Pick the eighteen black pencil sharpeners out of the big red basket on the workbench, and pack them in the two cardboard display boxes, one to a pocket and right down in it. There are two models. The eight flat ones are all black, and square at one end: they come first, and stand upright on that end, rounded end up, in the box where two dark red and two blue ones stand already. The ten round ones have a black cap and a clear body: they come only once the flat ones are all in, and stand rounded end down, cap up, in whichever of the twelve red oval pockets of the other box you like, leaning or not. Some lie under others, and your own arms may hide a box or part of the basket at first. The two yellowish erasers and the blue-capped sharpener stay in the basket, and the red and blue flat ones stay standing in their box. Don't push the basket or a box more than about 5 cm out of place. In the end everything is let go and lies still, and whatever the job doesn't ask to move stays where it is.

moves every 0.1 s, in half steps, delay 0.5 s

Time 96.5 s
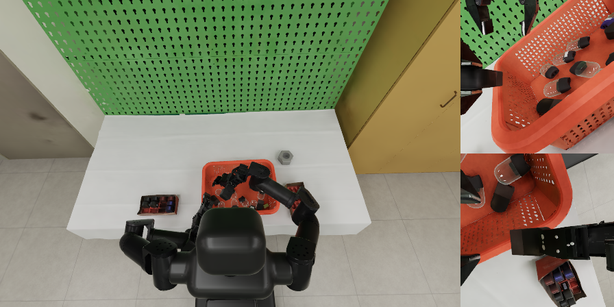C558 R482809382444583504426448543053e583764331 L465807365497557582440565453022e392767308

R557522514495530490500 L431484513479482491490
R555522514497530490500 L431482515480484493490
R557522516497530490500 L431484517480484493490
R557522514497530490500 L429486517481484491490
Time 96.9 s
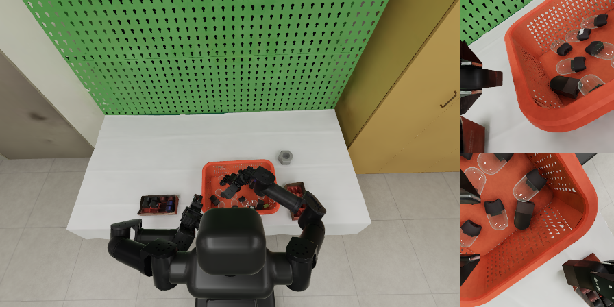C558 R494813386452587514434454559053e589766326 L451808365493572569451557435022e383758303

R557522516497530490500 L429486517483484491490
R555522514497530490500 L425488519480482493490
R555522514497530490500 L427492519480482495490
R555522514497530490500 L426492521480482495490
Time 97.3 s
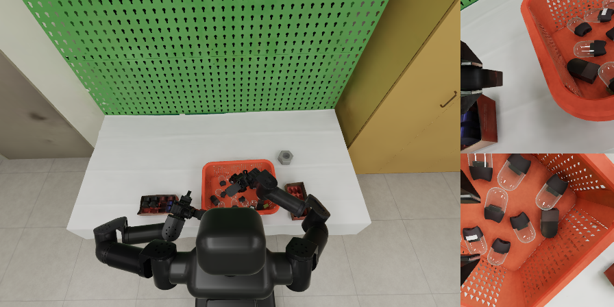C558 R505817390462590521446460574053e593767323 L438808366490584553463546419022e376747298

R557524514495530490500 L427496515478484493490
R557526514495530490500 L425494517478482493490
R555526514497532490500 L425496515478482493490
R551528513497530490500 L431498515478484493490
